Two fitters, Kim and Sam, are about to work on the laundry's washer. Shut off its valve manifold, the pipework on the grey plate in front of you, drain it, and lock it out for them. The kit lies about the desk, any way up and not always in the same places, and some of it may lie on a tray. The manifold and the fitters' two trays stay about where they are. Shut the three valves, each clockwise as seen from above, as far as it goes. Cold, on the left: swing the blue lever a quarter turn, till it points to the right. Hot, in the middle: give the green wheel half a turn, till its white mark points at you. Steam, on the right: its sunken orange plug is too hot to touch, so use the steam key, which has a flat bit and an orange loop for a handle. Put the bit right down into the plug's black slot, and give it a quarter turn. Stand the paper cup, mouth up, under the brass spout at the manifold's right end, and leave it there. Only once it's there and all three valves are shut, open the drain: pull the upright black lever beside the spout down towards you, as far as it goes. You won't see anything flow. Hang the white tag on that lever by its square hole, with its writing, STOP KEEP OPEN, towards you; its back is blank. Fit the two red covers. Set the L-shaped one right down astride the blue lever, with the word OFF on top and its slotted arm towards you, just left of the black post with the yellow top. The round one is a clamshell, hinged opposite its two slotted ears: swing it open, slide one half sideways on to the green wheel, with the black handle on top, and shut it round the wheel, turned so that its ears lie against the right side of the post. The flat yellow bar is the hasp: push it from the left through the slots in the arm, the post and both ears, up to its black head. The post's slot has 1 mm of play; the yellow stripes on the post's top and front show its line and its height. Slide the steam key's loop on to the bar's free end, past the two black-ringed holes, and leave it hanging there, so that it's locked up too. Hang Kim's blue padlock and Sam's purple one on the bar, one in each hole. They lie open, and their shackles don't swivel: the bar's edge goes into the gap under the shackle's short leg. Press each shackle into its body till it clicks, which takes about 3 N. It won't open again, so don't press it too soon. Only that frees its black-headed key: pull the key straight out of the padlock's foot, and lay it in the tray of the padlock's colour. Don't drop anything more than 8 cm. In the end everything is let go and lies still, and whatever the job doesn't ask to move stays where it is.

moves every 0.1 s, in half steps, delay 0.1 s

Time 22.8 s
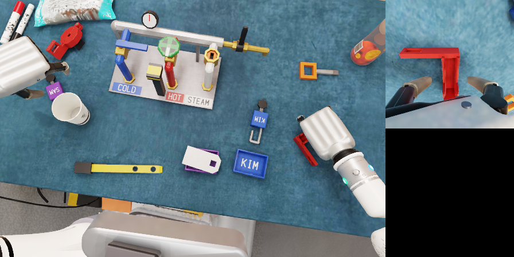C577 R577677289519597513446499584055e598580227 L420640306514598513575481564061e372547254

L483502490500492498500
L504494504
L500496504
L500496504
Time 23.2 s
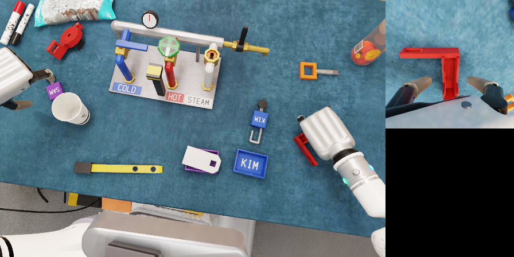C577 R577677289519597514446499584055e598580228 L415641303515598514569480569061e370549249

L500496504
hold
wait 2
R504512504
R507522505
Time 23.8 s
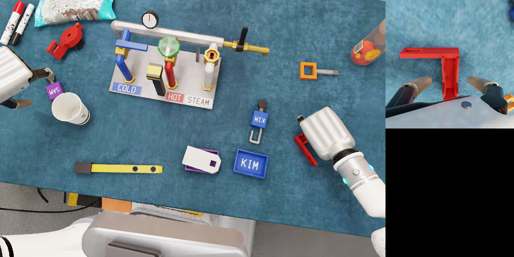C577 R577678290518597514446499584055e597580228 L415641304515598514569479569061e370548249

R505524505
R502520504
R502516502
R502514502
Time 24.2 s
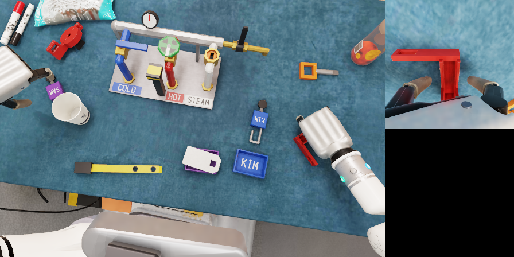C577 R578682291518597514446499584055e596585228 L415641304515598514569479569061e370548249

R502512502
R502512502
R502512502
R502508502
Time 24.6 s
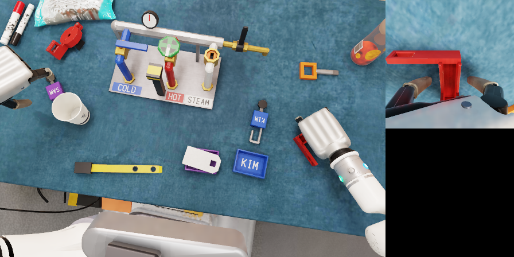C577 R579685291519597513446499584055e595587228 L415641304515598514569479569061e370548249

R500504500
hold
hold
hold
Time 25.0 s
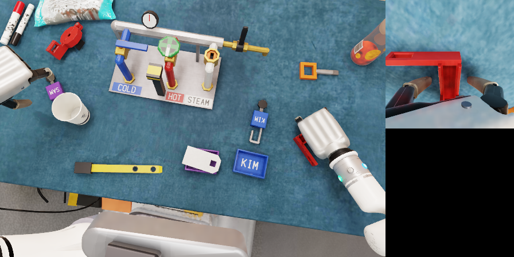C577 R579685291518597514446499584055e594588229 L415641304515598514569479569062e370548249

hold
R500500500500500498460
R500500500500500498460
R502500500500502500477
R504500500500502500478
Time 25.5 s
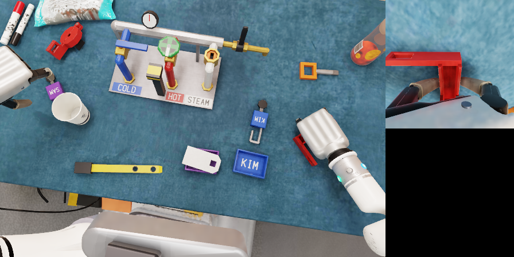C577 R578686291519597514445499584027e594588229 L415641304515598514569479569062e370548249

R502500500500500500478
R500500500500500500478
hold
hold
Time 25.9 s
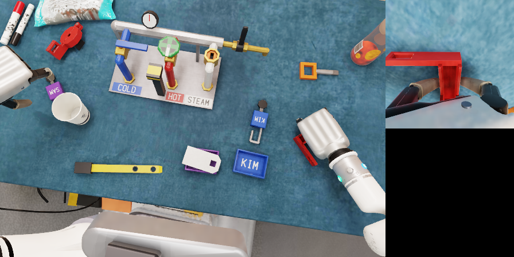C577 R578686291519597514446499584027e594588228 L415641304515598514569479569062e370549249

hold
hold
R498472500 L540498497489494477486
R494446501498500502490 L578496495476488452486
R457432507493502529490 L598496493473488445494
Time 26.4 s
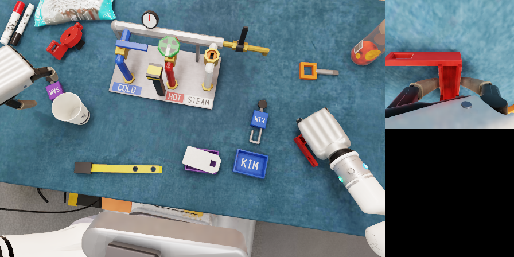C577 R578682290519597513446499584027e595585229 L421640303526596509564476573057e370551250

R419434510488504550490 L596496493474488447500
R400436510486502556490 L598496493473488445500
R396440508485502560490 L596496493473486445500
R396440508487502560490 L596496491471486445500
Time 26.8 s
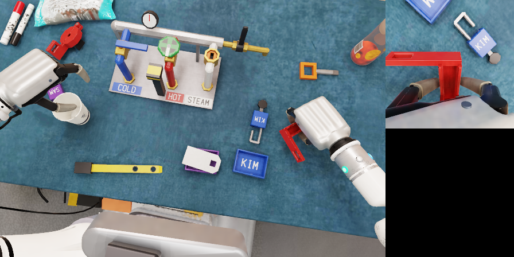C577 R561669292482598503451489587027e597575232 L440640302561579495545470584054e370563253

R396440508487502560490 L598496491471486445500
R394440508487502562490 L596496493471486445500
R390440509485502562490 L596496491471486443500
R390440507485502562490 L596496491471486445500
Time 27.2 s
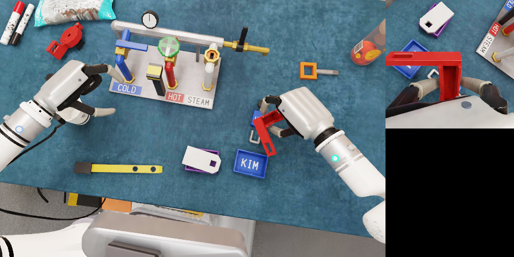C577 R540657293440580493462479590027e596576236 L460639300588547489525474593054e373581255

R392440509487502562490 L598496491471486445500
R392440509487502564490 L556496495484492466500
R392440509485504564490 L518500498497498490500
R392440509485504562490
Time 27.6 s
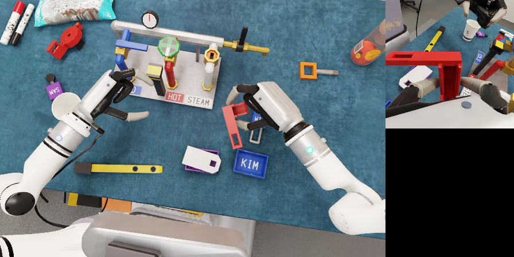C577 R517645295411543487475475594027e591585240 L475638299598518491512484598054e380598253

R390438509485504564490
R392438509485504564490
R394440508485504564490
R438462505492502537490
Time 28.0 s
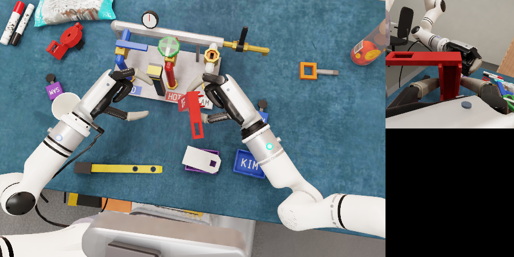C577 R495633296401496487489479597027e582598241 L475638299598518491512483598054e380598253

R482488500499500510490
R502498504
hold
R500496500
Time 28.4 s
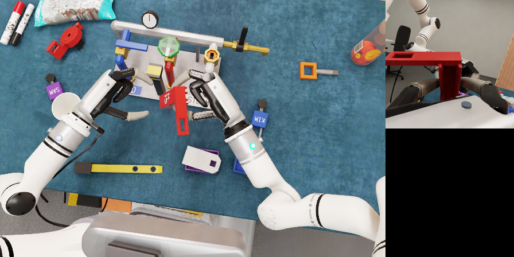C577 R490630296402486488491480598027e577603242 L475638299598518491512483598054e380598253

R500496500
hold
hold
hold
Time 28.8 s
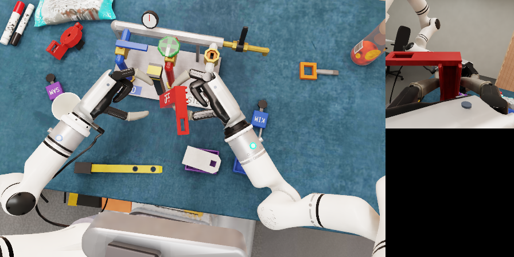C577 R490630297402486488491480598027e577603242 L475638299598518491512483598054e381599253

hold
L518504498498498500500
L538508498
L542508495
L536508496498498498500
L528508499
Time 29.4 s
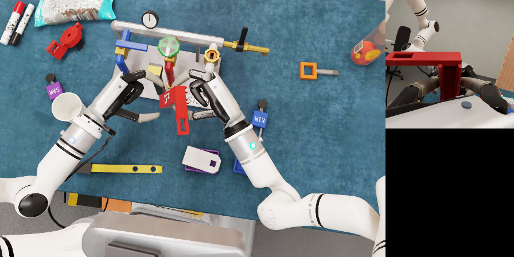C577 R490630297402486488491480597027e577603242 L481639298598518492511483598054e384603253

L524504499
L512502501
L504502500
hold
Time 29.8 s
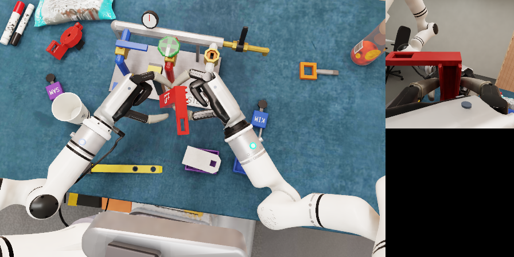C577 R490630297402486488491480597027e577603242 L485640298598518493510484598054e386606253

hold
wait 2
L502500498498500498460
L500500498500500500460
L500500500500500500477
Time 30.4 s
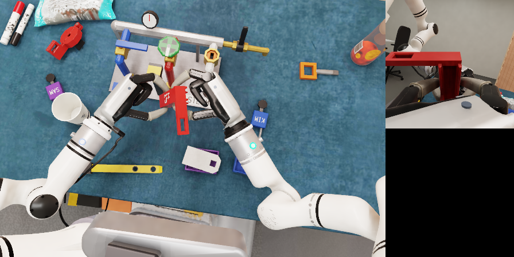C577 R490630297402486488491480597027e577603242 L485640298598518493510484598027e386606253

L500500500500502500478
L500500498500502500478
hold
hold
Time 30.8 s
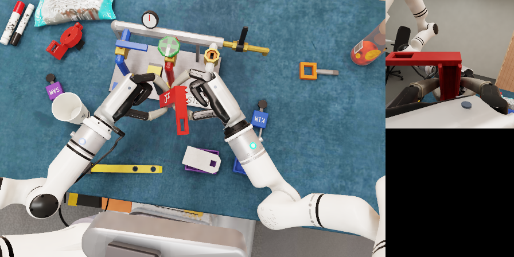C577 R490630297402486488491480597027e577603242 L485640298598517493510484598027e386605253

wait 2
R500500500500500500526
R500500500500500500526
R500500500500500500517
R500500500500500500506
hold
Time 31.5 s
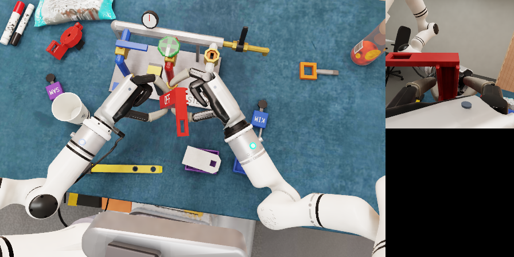C577 R490630296402486488491479597042e577603242 L485640298598518492511484598027e386605253

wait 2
R516502502
R533504504
R551510506
R559512507
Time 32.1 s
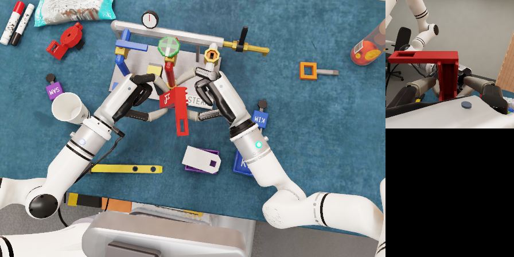C577 R494630297402485488491480597042e579602242 L485640298598518492511484598027e386605253

R537508504
R512504501
hold
hold
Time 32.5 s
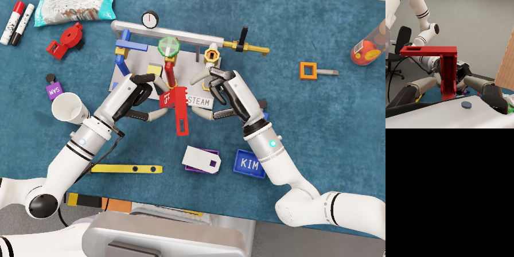C577 R500631298402485488491479597042e582599241 L485640298598518492511484598027e385602255

hold
R542508495507500477500 L471476532497508527490
R582512492515500454500 L443452561492518553490
R600514494520500443500 L451448578491524563490
R593514489521498441500 L476466571490528566490
R593514487521498439500 L466476574492518565490
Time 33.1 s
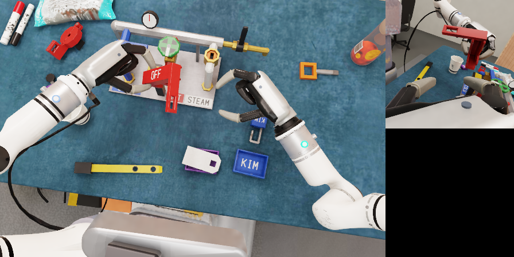C577 R516633297403520488483472594042e590587239 L477633310583551478528496596027e380572267

R595514487521498439500 L441486583496506567490
R595514487521498439500 L419502580501494562490
R593514487521498439500 L406512575507488558490
R593514487519498441500 L414538575501490558490
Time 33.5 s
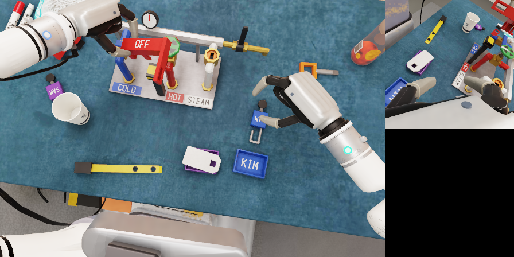C577 R536636294422563494467467589042e597570236 L464632326550583475529511595027e395538276

R593514487519500441500 L427552579497496561490
R593514487521500439500 L467534542494500535490
R591514485519498439500 L496512504495500509490
R593514485519498441500 L499506494
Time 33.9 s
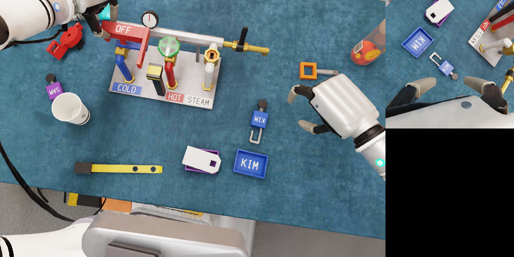C577 R556639292458591507452471583042e599559230 L452638339522595476522519596027e411531281

R593514487519500441500 L496504496
R553510492510500467500 L498504496
R512502497 L498504498
L498504498
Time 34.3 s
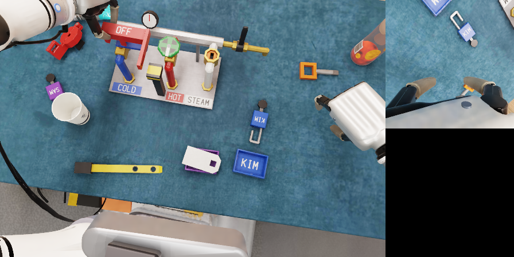C577 R570642290488598517444479580042e600554226 L452638338522595476522520596027e412531281

hold
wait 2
L500514500500498500490
L500526500502496500490
L500534500
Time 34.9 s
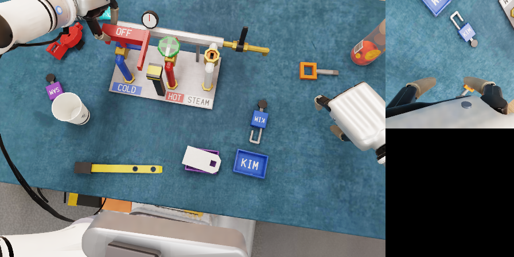C577 R570641290488598517444479580042e600554226 L452641338522595476521520596027e412532282

L504532500
L504520500
L504516500
L504518500
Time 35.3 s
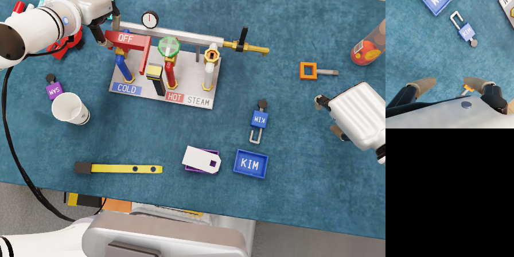C577 R570641290488598517444479580042e600554226 L452646338522595477520519596027e412537285

L504518500
L500516502
L500510500
L500510500
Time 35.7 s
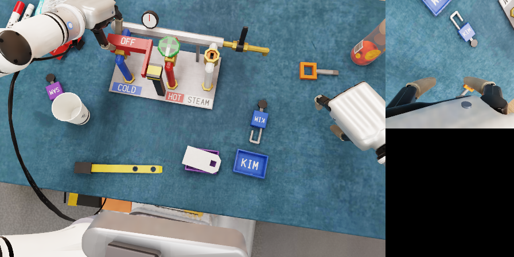C577 R570641290488598517444479580042e600554226 L452649338522595476520519596027e412540286

L500512500
L500512500
L500508500
hold
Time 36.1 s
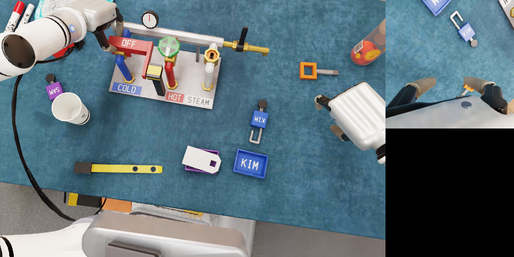C577 R570641290488598517444479580042e600554226 L452652338522595477520519596027e412542287

hold
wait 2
L500500502500500500520
L500500502500500500520
L500500500500500500516
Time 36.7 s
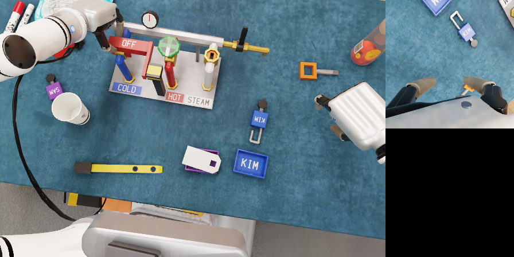C577 R570641290488598517444479580042e600554226 L452652338522595477520519596030e412543287

L500500498500500500506
hold
hold
hold
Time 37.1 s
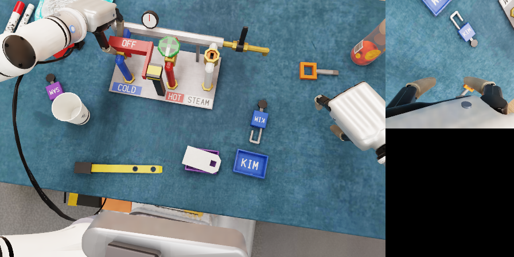C577 R570641290488598517444479580042e600554226 L452652338522595477520519596036e412542287

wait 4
L495476507500500500540
L489454511500500500540
L451466512509488511525
L416492502516474520511
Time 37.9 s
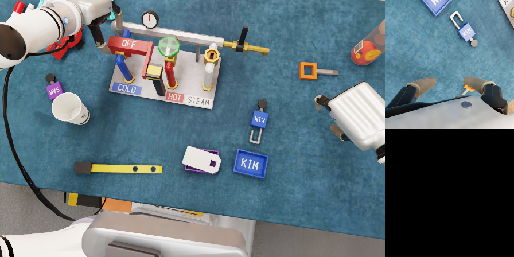C577 R570641290488598517444479580042e600554226 L450647340521595478519518597072e413539285

L405522517516464534506
L412538541516460547500
L432556552505464544500
L436572556496466539500
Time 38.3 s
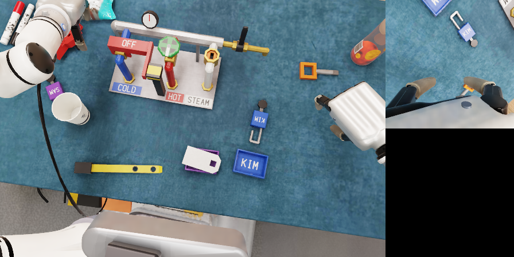C577 R570641290488598517444479580042e600554226 L431651346498600491491508599077e424544289

L440578551493472523500
L439584543489478509500
L428584541487480506500
L432584540486482502500
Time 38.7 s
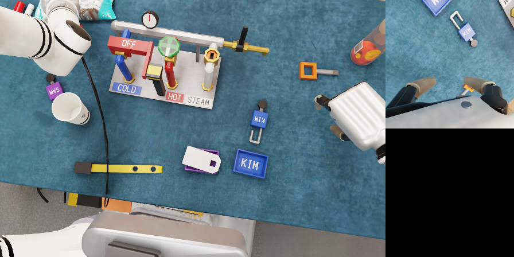C577 R570641290488598517444479580043e600554226 L416666358482597485472510596077e434562292

L466556518492488497500
L498526496499492494500
L508506497
hold
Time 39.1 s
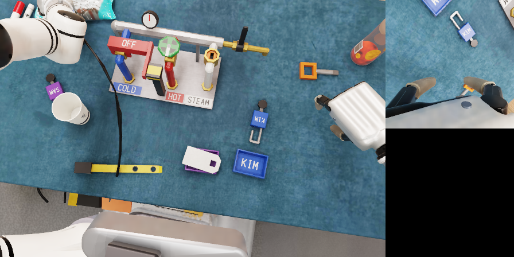C577 R570641290488598517444479580043e600554226 L410674362483596479466514593077e432574292

L504500502
L504500502
hold
hold
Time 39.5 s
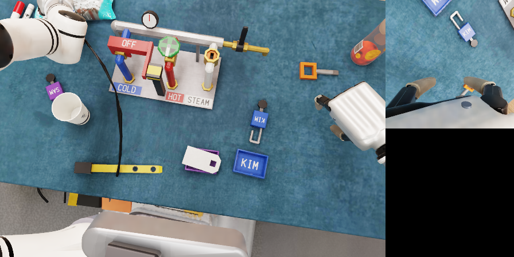C577 R570641290488598517444479580043e600554226 L410674362483596479466514593077e432574292

hold
L498516496
L495530493
L493536489
L495530493
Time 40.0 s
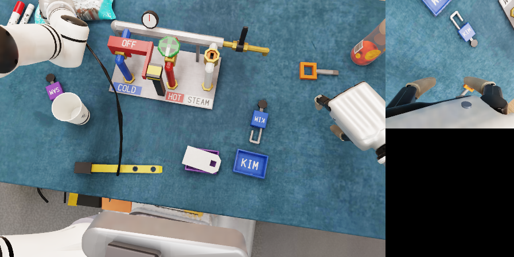C577 R570641290488598517444479580043e600554226 L410678361483596480465514593077e432577291

L495522495
L497518494
L498510496
L498504498
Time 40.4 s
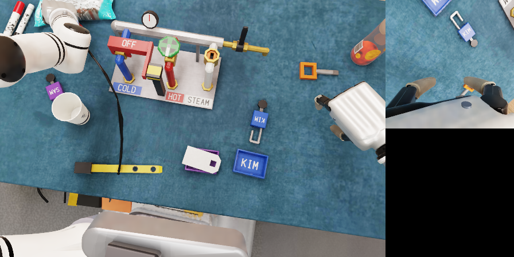C577 R570641290488598517444479580043e600554226 L409682360483596479465514593077e432581290

hold
hold
L498500500500502500460
L498500500500502500460
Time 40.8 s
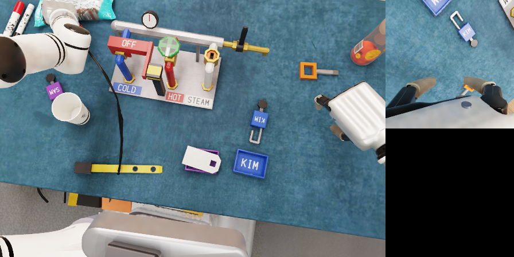C577 R570641290488598517444479580043e600554226 L409682360483596479466514593071e432581290

L496500500498500500460
L496500500500500500460
L500500500502498498460
hold
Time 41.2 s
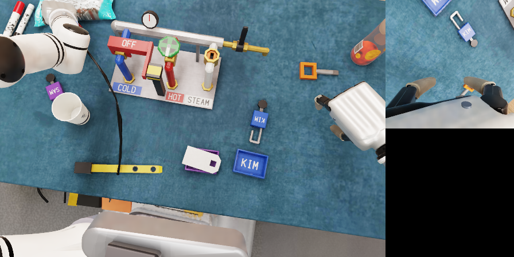C577 R570641290488598517444479580043e600554226 L409682360484596480466514593065e431581290

hold
hold
hold
R500500500500500500520 L502472500
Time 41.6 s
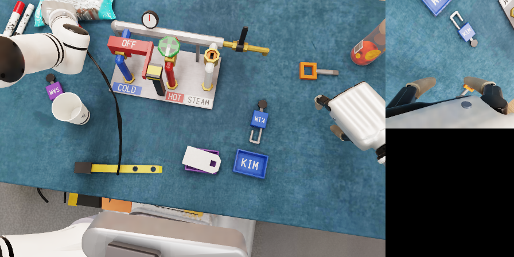C577 R570641290488598517444479580043e600554226 L409682360483596479466514593065e431580291

R500500500500500500520 L504446498500502498490
R500500500500500500511 L525418489507514489490
R500500500500500500505 L545408469509524477490
L553406457509534477490
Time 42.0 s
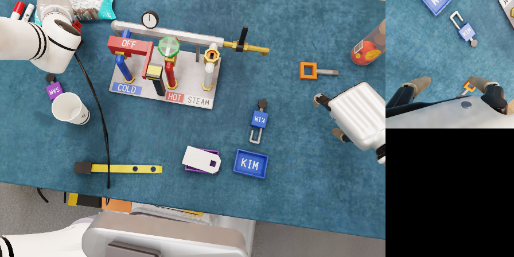C577 R570641290488598517444479580059e600554226 L413672356492598481471516594065e427565292

L558402461513534472490
L563408454513534470490
L559410453514532468490
L565416450514532466490
